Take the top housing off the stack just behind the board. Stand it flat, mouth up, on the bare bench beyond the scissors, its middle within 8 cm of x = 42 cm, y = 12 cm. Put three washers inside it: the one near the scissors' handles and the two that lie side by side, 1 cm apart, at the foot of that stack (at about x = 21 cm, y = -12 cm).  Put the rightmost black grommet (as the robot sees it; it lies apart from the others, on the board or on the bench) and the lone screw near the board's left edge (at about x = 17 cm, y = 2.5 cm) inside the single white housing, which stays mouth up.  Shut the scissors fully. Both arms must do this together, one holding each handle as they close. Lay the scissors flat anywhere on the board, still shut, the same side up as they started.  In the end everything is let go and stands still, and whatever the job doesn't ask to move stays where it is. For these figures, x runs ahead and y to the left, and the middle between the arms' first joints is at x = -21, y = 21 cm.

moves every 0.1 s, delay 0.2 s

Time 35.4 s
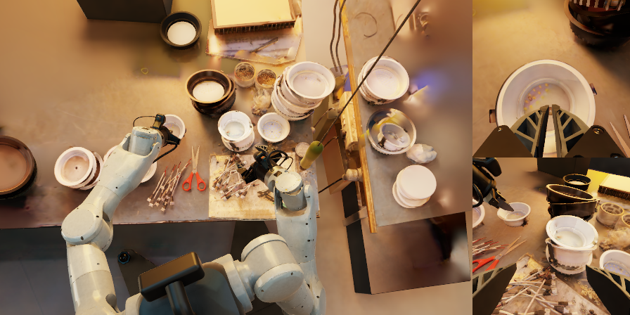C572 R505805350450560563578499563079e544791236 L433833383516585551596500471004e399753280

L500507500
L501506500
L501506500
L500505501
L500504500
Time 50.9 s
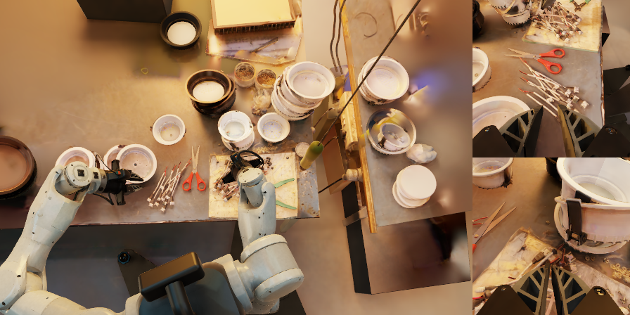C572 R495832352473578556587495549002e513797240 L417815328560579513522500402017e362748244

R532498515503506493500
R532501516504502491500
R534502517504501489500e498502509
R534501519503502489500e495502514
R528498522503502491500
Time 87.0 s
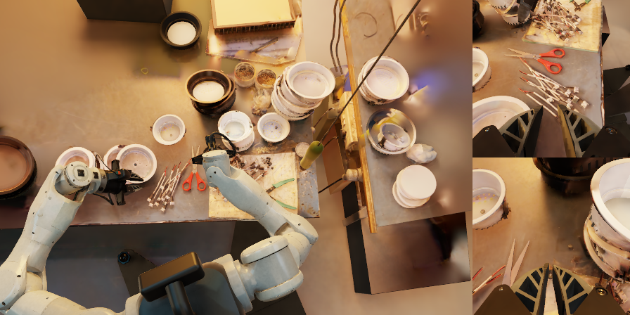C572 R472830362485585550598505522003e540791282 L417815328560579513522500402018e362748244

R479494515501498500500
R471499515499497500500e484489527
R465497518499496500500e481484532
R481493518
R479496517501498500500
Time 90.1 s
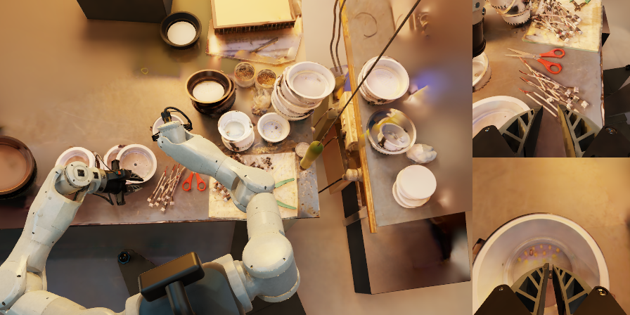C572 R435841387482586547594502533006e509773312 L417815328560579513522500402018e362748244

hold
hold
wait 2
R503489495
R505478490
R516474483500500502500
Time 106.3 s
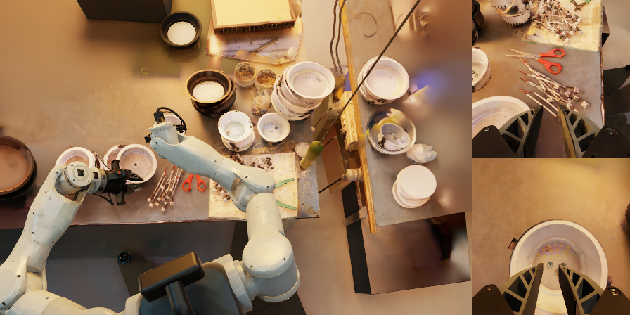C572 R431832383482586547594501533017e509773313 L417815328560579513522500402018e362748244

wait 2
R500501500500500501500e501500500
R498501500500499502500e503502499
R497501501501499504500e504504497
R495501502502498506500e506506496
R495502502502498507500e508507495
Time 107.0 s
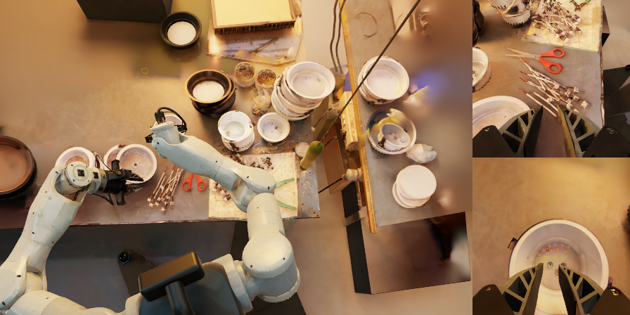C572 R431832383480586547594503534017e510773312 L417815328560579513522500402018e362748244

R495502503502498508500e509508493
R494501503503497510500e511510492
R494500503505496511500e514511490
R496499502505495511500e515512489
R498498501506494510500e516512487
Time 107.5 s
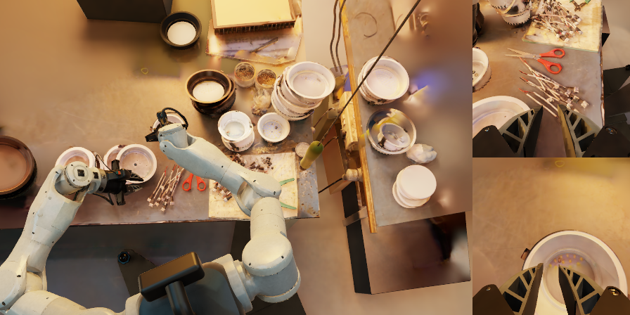C572 R427831385464578551591516539017e514777309 L417815328560579513522500402018e362748244

R500496501507493510500e517512486
R501495498507492510500e519512485
R504493496508491510500e520511484
R506493492509489509500e521511483
R509494489509488507500e521510482
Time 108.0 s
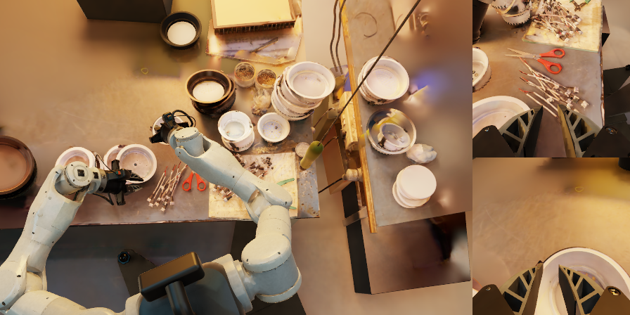C572 R425826386442562554580527554017e523783303 L417815328560579513522500402018e362748244

R511495485509487505500e521509481
R513496481510486503500e522508481
R515499476510485502500e523506480
R518503472509484500500e522505480
R521507468508483497500e522503480
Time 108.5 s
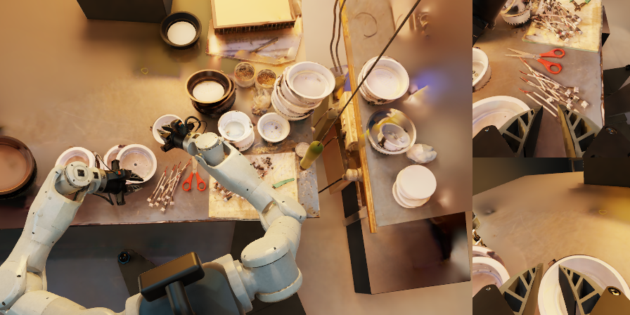C572 R429821379423544547560522577017e533787294 L417815328560579513522500402018e362748244

R522509465507482495500e521502481
R524512463507482494500e521501481
R527516462506483493500e520499482
R530520461504483491500e520498482
R532521462503483489500e518498484
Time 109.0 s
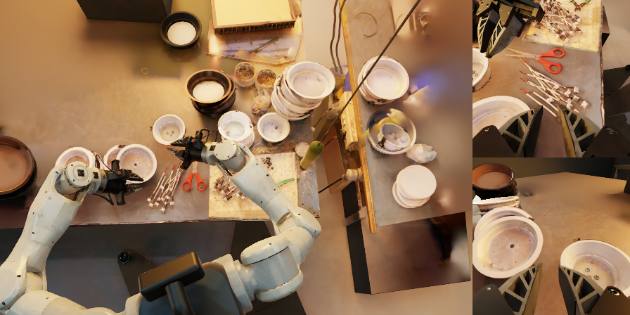C572 R439824362414544526532506595017e543788285 L417815328560579513522500402018e362748244

R534521463502484489500e516497485
R534520465501485489500e515496486
R534520467501486488500e514496488
R533517471501488489500e512496489
R531515475500489490500e511496490
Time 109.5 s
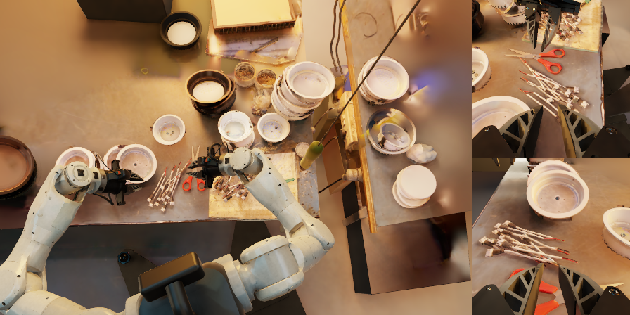C572 R456834343420560503502498600017e552787277 L417815328560579513522500402018e362748244

R527513479499491491500e509496493
R522510484499493493500e507497494
R516507488499495495500e505498495
R509504493500497497500e503499497
R504501497e502499498
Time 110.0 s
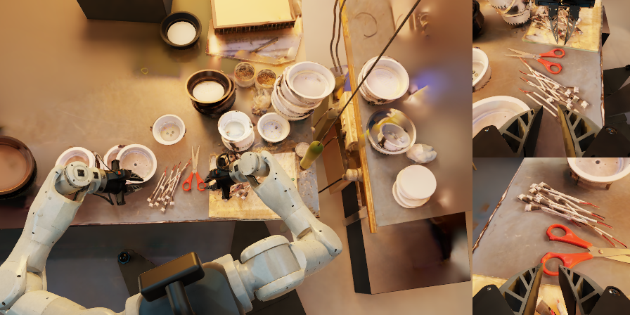C572 R469840333431572490486500599017e556785273 L417815328560579513522500402018e362748244

R501500498
hold
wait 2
L505506502500502499500e503503505
L520522506500507498500e513510520
L538541507499514498500e526518536
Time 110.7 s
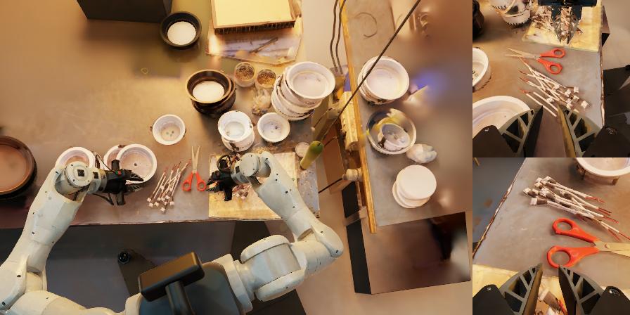C572 R471841331433573489484500599017e557785272 L417815329560579513522500402018e363749246

L550553504499519498500e537523544
L552552500499520499500e543523543
L545544496499518500500e541519535
L530528497499511500500e529511521
L511513498499504500500e512505508
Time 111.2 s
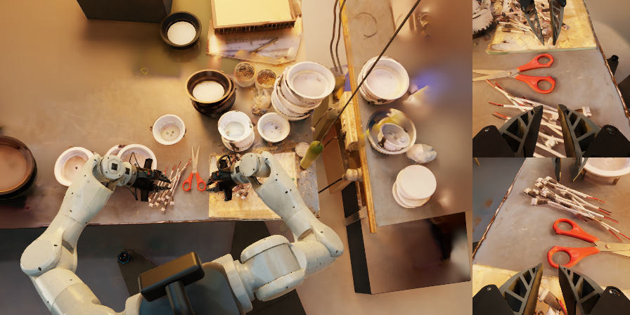C572 R471841331433573489484500599017e557785272 L439836331564577496492501400018e376757261

L500504499
hold
hold
hold
R497502500 L503502499
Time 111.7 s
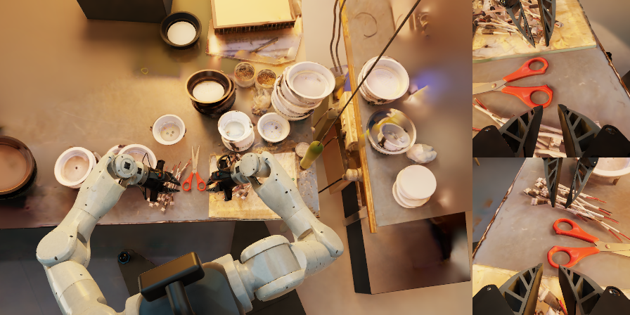C572 R471841331433573489484500599017e557785272 L444840331564577491486500401018e383760266

R494503500 L506503499
R492503500 L508504499
R493502501 L507504498
R493502500 L506504498
R494502500 L506503499
R494502501 L505503499
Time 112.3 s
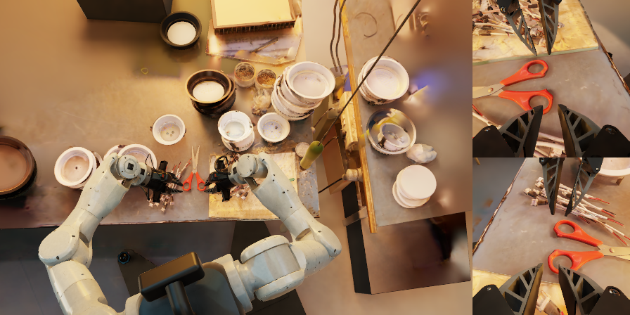C572 R469842331433573489483500599017e555786273 L446842330564577491486500401018e384760267

R495502501 L504503499
R496502501 L503504499
R496503501 L503504499
R496503501 L503504499
R496502500 L503504499
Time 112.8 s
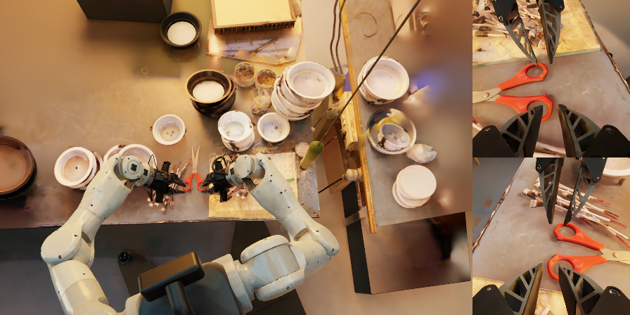C572 R467843330433573489483500599017e554787273 L449843330564576491485500401018e385761267

R496502500 L503503499
R496503501 L502504500
R497503501 L502504500
R497503501 L502505499
R496503501 L503505499
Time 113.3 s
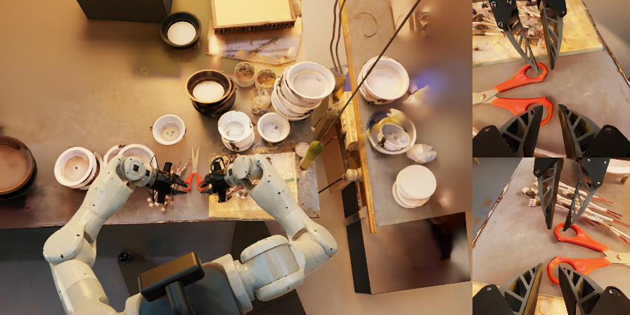C572 R465845330433573489484500599017e553787273 L450845330564577491486500401018e386762267

R497502501 L502504499
R498501501500500501495 L501502500500500500495
R499500501500500500495 L500501500500500500495
R499500501500501500492 L500500500500500500492
R499500501500501500494 L500500500500500500493
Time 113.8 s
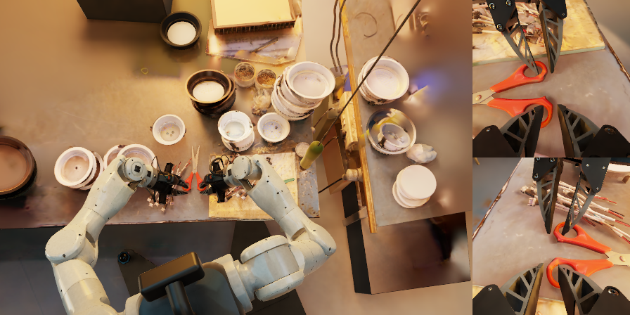C572 R465846330433573489483500599015e552788273 L450846330564576491486500401015e387763267

R499500500500500500495 L500500500500500500495
R499500500500500500495 L500500499500500500495
R500500501500500500495 L500500499500500500495
R500500501500500500505 L500500500500500500495
L499501500500500500505
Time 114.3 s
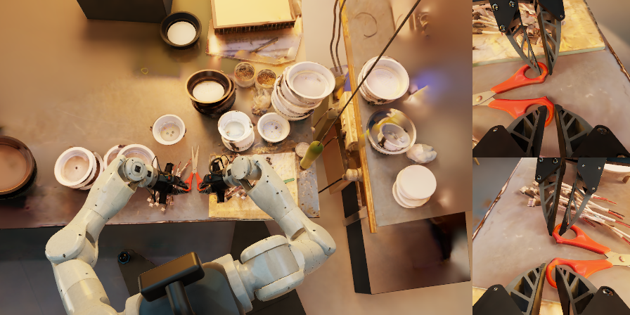C572 R464846330433573489483500599010e552788273 L451846330564576491485500401008e387763267

hold
hold
hold
R499500500500503500500 L501500500500499500500
R498500499500505500500 L502500499500498500500
R498500497500506500500 L504500497500497500500
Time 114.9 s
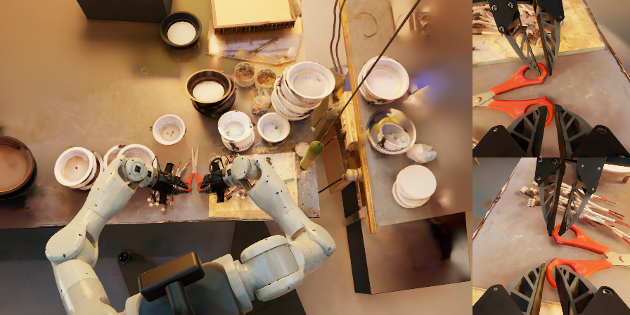C572 R464846330433573489484500599010e552788273 L451846330564576491486500401008e387763267

R497500496500507500500 L505500496500496500500
R497500491500507500500 L505500492500496500500
R497500487500507500500 L505500487500496500500
R498500490500505500500 L503500490
R499500490500503500500 L503500490499498500500
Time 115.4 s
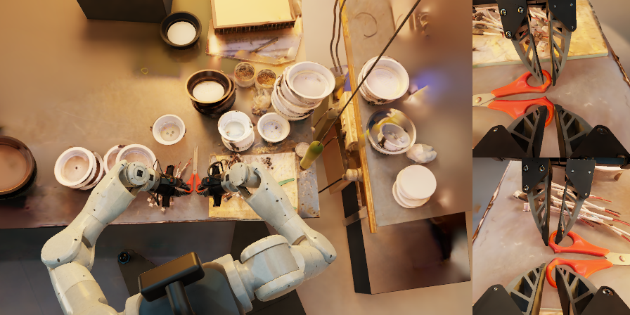C572 R462846328432573497495500600010e552789267 L453846328564577495492501400008e384763264

R500500489500503500500 L503500489
R500500488500504501500 L503500488500499500500
R500500490500503500500 L503500490
R500501490 L502501490500499500500
R500500491500501500500 L502500491
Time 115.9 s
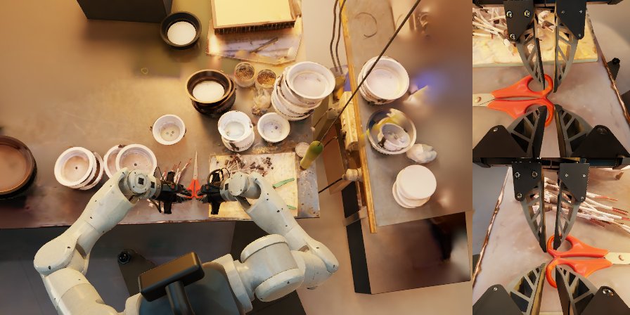C572 R462846323432573502502500600010e553789260 L454846323564577497495500400008e380764260

R499500491 L502500491
R500500491 L503500491
R500500492 L503500492
R500500493499501501500 L503500493
R499500495 L503500495
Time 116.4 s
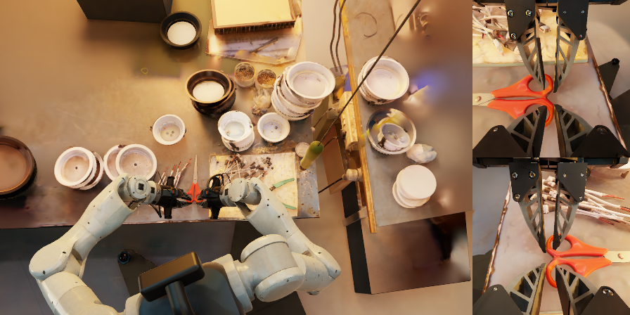C572 R462846319432573502503499600010e554789257 L454846319564577498497500400008e377764257

R499500495 L502500495
R499500494 L502500494
R500500493 L503500493
R500500494 L503500494
R500500494 L503500494
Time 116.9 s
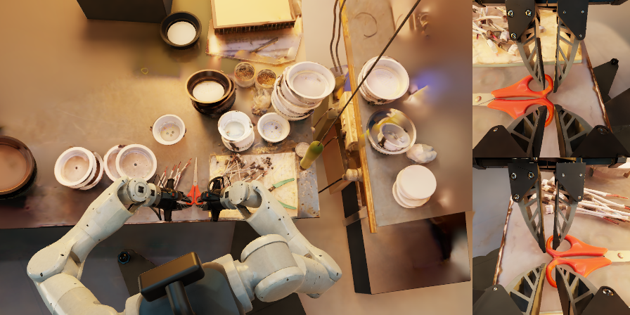C572 R462846317432573503504500600010e555788255 L454846317564577498497500400008e376764256

R499500494 L503500494
R499500494 L502500494
R499500494 L502500494
R500500494 L503500494
R500500494 L503500494
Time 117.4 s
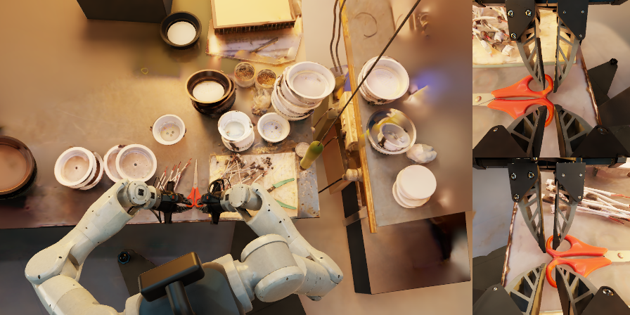C572 R462846315432573503504500600010e555788253 L455846315564577498497500400008e375764254

R499500494 L503500494
R499500495 L502500495
R499500497 L502500497
R499500498 L502500498
L502500498
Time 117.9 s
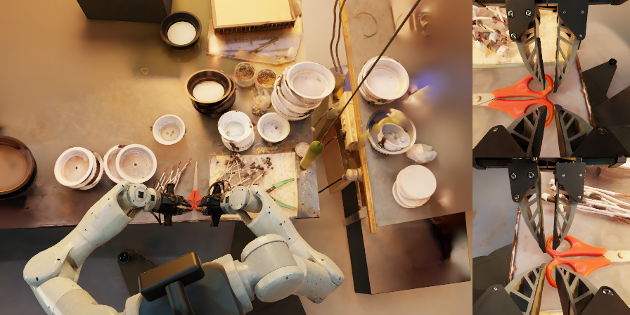C572 R462846313432573503504500600010e556787252 L455846313564577498497500400008e374764253

L502500498
L502500498
L502500498
L502500499
L502500499
L502500499
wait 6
L501500499
R500500500 L500500500
R500500500500500500514 L500500500500500499514
R500500500500500500507 L500500500500499500509
L499500501500499500505
L498500502
L497500503
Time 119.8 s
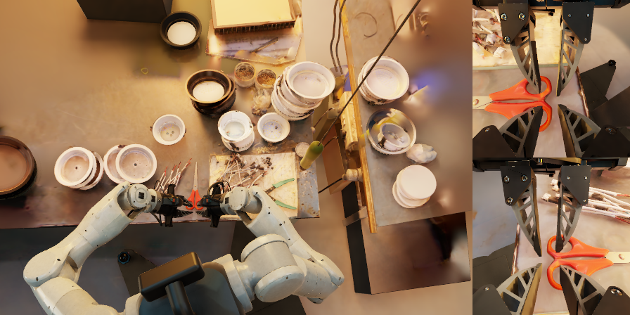C572 R462846312431573502504500600019e556787251 L456846312564576498497500400017e374764253

L497500503
L497500502
R501495500 L497495502
R502490500 L497491502
R503487500 L498486502
R504487500 L498483501
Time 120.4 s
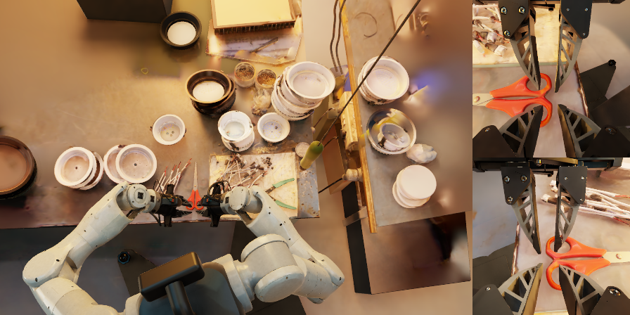C572 R462845313431573503504500600018e556787251 L454846312564577498497500400017e374764252

R503491499 L499486501
R507494502500501500500 L501491502500497500500
R510494505500502500500 L501495502500494500500
R512494506500503500500 L501495502500493500500
R511494506500503501500 L502496501499493500500
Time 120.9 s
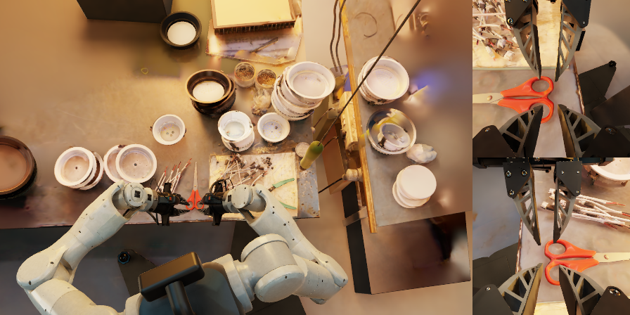C572 R465840314431573504505500600018e558786251 L453841313564577500501500400017e372762251

R510496505 L503496501499494500500
R510496505500502500500 L502496501500496500500
R511495506500503501500 L502496501500496499500
R511494506500504501500 L502497501499495499500
R511495505500503500500 L502497500499496500500
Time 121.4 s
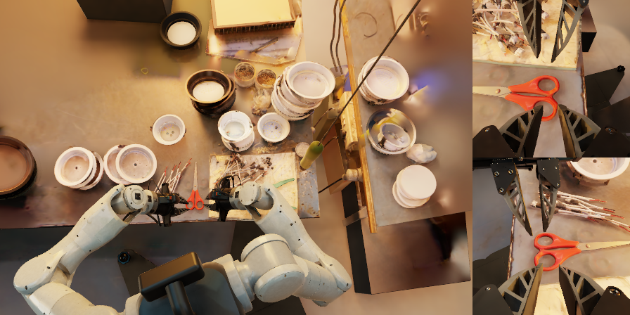C572 R470837317431572507510500599018e560784249 L453840314562578506512499401017e370762248

R511495505500503501500 L502496501500496500500
R511495506500503501500 L502496501500496500500
R511495506500503501500 L502497500500496500500
R510494506500503501500 L503497501500496499500
R510495506500504500500 L503497501500496499517
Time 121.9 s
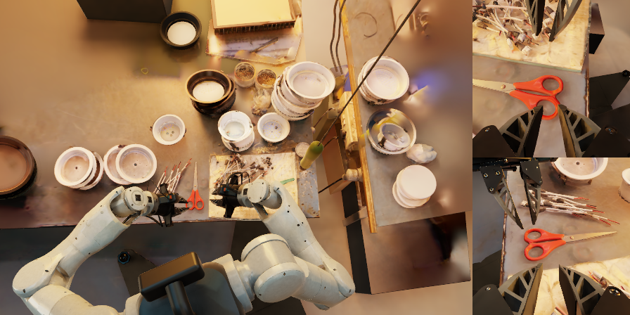C572 R476834321430571512516500599018e562782246 L452839314560579511520498402017e370763247

R510495506500505500500 L502497501500495500517
R511496507500506501500 L502496501499495500509
R511496507500506501500 L503496501499495500500
R511496507500506501500 L503497502500495500500
R510495507500506501500 L503497500500495499500
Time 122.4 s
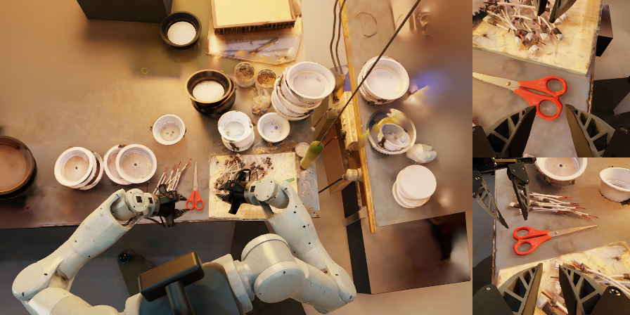C572 R482831325431570518525499597018e562782244 L452839315558580516529497404033e369764245

R510496507499505500500 L502497500500495499500
R510496507500506500500 L502497501499495500500
R510496508500507500500 L503497502499494500500
R510497507500507501500 L504497503500493500500
R510497509500507501500 L505497502499494500500
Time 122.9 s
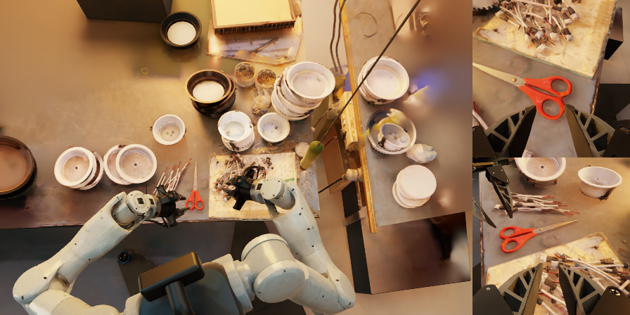C572 R487829329433569526535500594018e561781241 L452838316556580521539497408033e369765243

R510497508500508500500 L505497502499494499500
R506497505500505500500 L505497502500496499500
R506498505500505501500 L505498501500496499500
R510497508500507501500 L505497503500494500500
R511497508500508500500 L505498502499493500500
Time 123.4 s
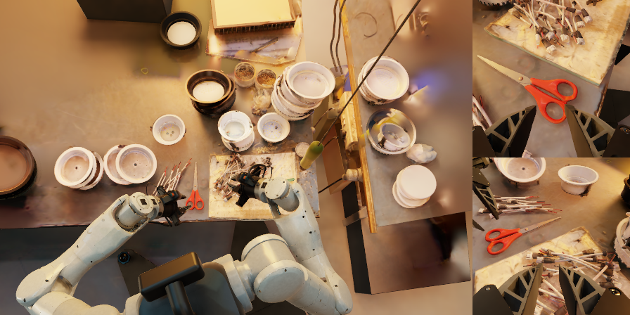C572 R492827333436569533546500589018e559782238 L453838317552581526549496413033e371768241

R511497508500508500500 L506497502499493499500
R509497507500507500500 L505498502500494500500
R509497508500507500500 L506498502500494500500e502502502
R509496509500508501500 L506497503499493499500e502501503
R510496510501509501500 L505498503499493500500
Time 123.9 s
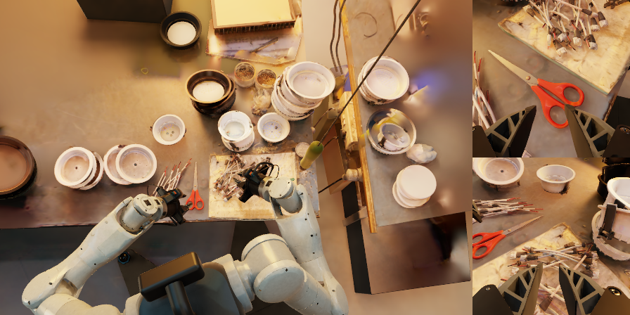C572 R498826337441569542557500582018e556783235 L453838319547582532560496420033e373771240

R510496510501509501500 L505498503500493500500
R508496508500507501500 L506498501500494500500
R508496508500506500500 L505498502499493500500e504503503
R509496509500507500500 L506497503499492499500e504502504
R508496508501507500500 L505497503500493500500
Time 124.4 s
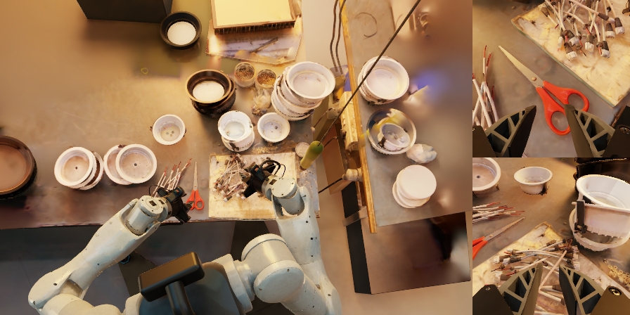C572 R503824342447569550568500573018e553785233 L454838320541583537571496429033e376774239

R507496507501506501500 L506498502499494500500
R506497506500505501500 L505498501499495499500
R503498504 L505498504500490500500e507505504
R500499502 L506499506499485501500e513509505
L508498503499492500500
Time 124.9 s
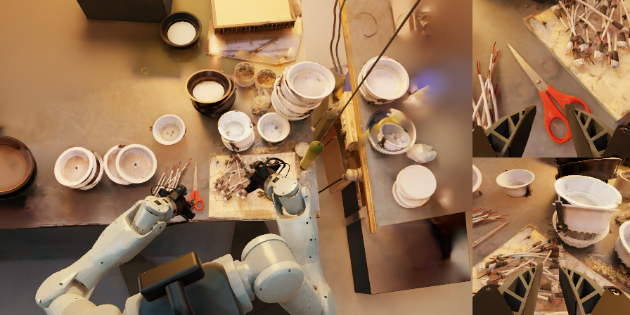C572 R507823345452568555575500566018e550786233 L455838322534584541580496440033e379778240

L507498502499492499500
L503499505499488501500
L508499503499489500500e510504509
L506499503499490499500e504497513
L502498505499491501500
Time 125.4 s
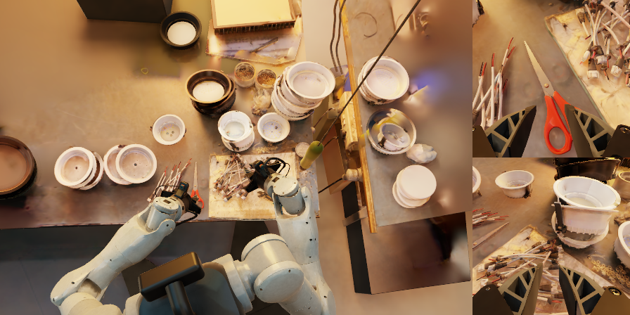C572 R507823345452568555575500566018e550787233 L456838324523586546591497459033e386783241

L505498504499491501500
L506498504500493500500e506499511
L505499503499493499500e502495513
L502498505499492501500
L505498504500491501500
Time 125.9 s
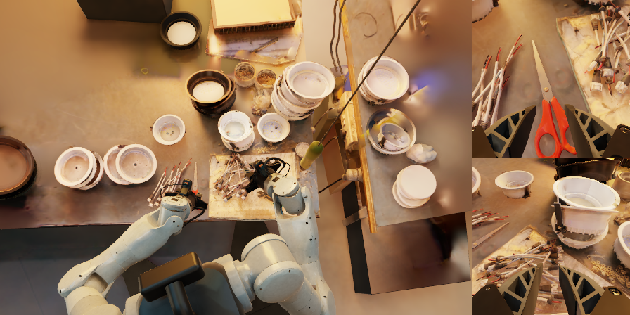C572 R507823345452568555576500566018e550787233 L457838326514587547597498475033e390783245

L505499503500491500500
L505500503499492499500e509500509
L504499504499491500500e509499511
L503498505499492501500
L506499503499493500500
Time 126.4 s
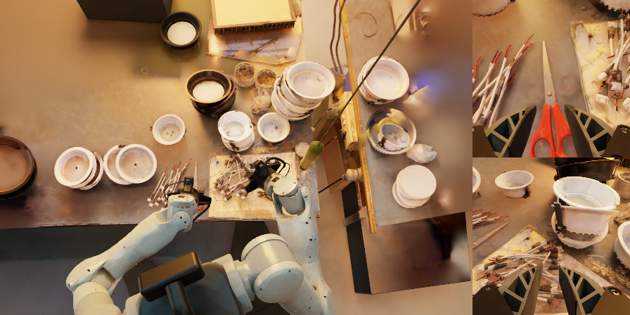C572 R507823345452568555576500565018e550787233 L458838328505588548600499491033e395784249

L503499502500496500500
L503499500
hold
hold
L501503502500499499493
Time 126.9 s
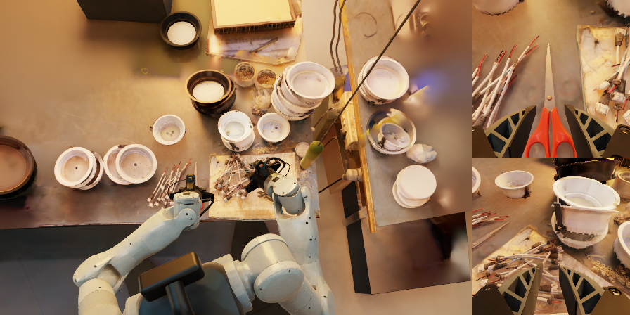C572 R507823345452568555576500565018e550787233 L459838329500588547600501498033e399785251

L501506504500499499493
L500506505500499500495
L501505504
L502505504
L501502502
L501502502
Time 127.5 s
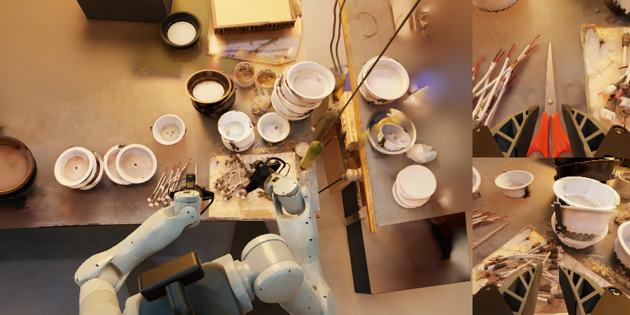C572 R507823345452568555576500565018e550787233 L459841331500588547600501500027e400785252

L501503502
L501504502
L501503502
L501503502
L501503502
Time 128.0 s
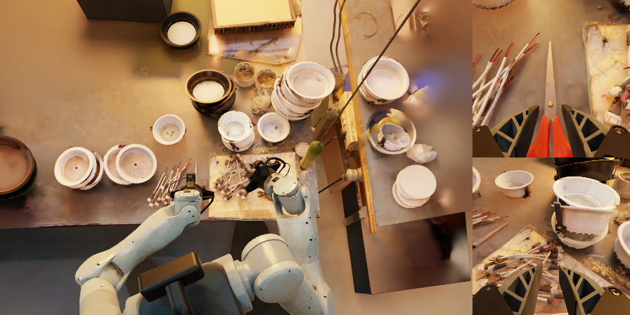C572 R507823345452568555576500565018e550787233 L459843332500588547600501500027e400785252

L502503502500499499500
L502501502
L501502501e498497504
L501503500e498497504
L500503500
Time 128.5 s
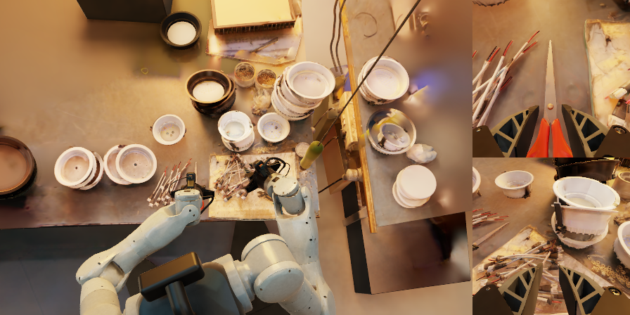C572 R507823345452568555576500565018e550787233 L459845332500588547600500501027e400785252

L501504500
L500504501
L501502500
L501501499500500500474
L501501499500500500474
